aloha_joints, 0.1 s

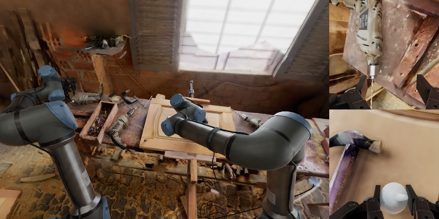R joints -50 -115 -93 -76 63 -241, 597 -216 123, 12 -49 -86, -97 -23 -1, 36. L joints -61 -126 -75 -46 82 101, 788 638 183, 41 7 -91, -88 -26 -41, 69. Camera -111 2 995, 70 -1 -71, 2 -100 3
[-1.058, -2.192, -1.313, -0.801, 1.429, 1.766, 0.79, -0.873, -2.014, -1.625, -1.318, 1.099, -4.206, 0.42]

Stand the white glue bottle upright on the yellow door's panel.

[-1.058, -2.192, -1.313, -0.801, 1.429, 1.766, 0.79, -0.871, -2.015, -1.625, -1.327, 1.100, -4.216, 0.70]
